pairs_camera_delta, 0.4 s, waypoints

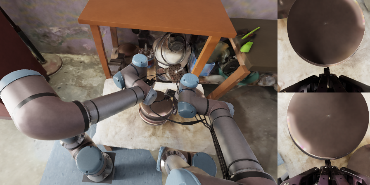R 223 116 919, -3 56 83, 47 -73 51, 0. L 8 18 970, 0 57 82, -47 72 -50, 0. Camera 951, 2 -57 -82

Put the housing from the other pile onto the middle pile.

R: position x=-8 y=+8 z=+11 rotation rx=+0.5 ry=-0.7 rz=-0.2 | L: position x=+0 y=+10 z=+8 rotation rx=-0.1 ry=+0.9 rz=-0.3 grip=+1
